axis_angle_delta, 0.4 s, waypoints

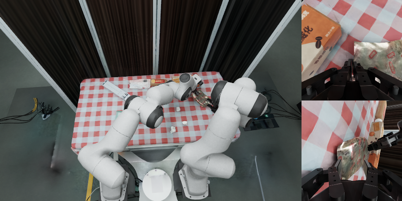R 478 -442 47, 74 47 -49, 42 25 87, 45. L 595 -355 34, 24 -41 -88, -84 -54 2, 4. Camera -177 15 1236, 51 -1 -86, -4 -100 -1

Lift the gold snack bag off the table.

right position: 2.1 1.7 0.3; rotation: 0.46 -0.88 0.15 7.4
left position: -1.2 -0.3 0.3; rotation: 0.10 0.87 -0.48 1.9; gripper: 1.7
